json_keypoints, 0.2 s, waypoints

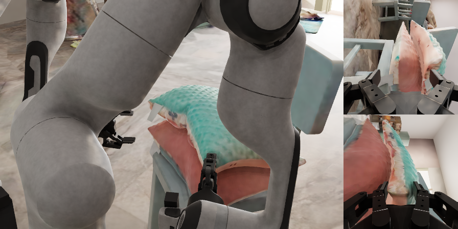R 399 -163 114, 76 63 15, -12 -9 99, 43. L 497 264 12, 67 -75 3, -2 3 100, 85. Camera -240 -755 683, 59 67 -45, 75 -66 0
{"right": {"points": [307.3, -238.1, 95.7, 402.5, -159.8, 82.5, 395.1, -165.5, 144.6]}, "left": {"points": [417.1, 353.4, 8.3, 495.9, 265.3, 64.7, 498.0, 262.6, -40.2]}}

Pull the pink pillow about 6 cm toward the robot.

{"right": {"points": [305.5, -237.1, 136.2, 398.7, -160.6, 134.7, 398.7, -163.5, 157.2]}, "left": {"points": [417.2, 353.5, 8.5, 495.9, 265.4, 64.9, 498.0, 262.6, -40.0]}}
